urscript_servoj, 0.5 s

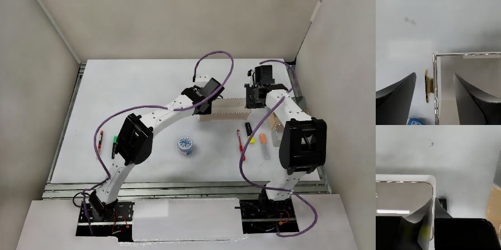R joints 2 100 75 -30 -1 2, 420 -281 104, 56 4 -83, 2 -100 -4, 2. L joints -49 133 120 -47 -30 -38, 414 -56 94, 66 3 -75, -1 -100 -4, 51. Camera -158 -5 929, 50 -1 -86, -2 -100 0
servoj([0.0399, 1.7457, 1.3031, -0.5321, -0.0245, 0.0399]) # right
rq_move(249) # right
servoj([-0.8611, 2.3273, 2.0987, -0.8209, -0.5276, -0.6702]) # left
rq_move(96) # left

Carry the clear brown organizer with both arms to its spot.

servoj([0.0395, 1.7411, 1.3022, -0.5314, -0.0249, 0.0445]) # right
rq_move(255) # right
servoj([-0.8524, 2.2860, 2.0718, -0.7855, -0.5203, -0.6523]) # left
rq_move(93) # left
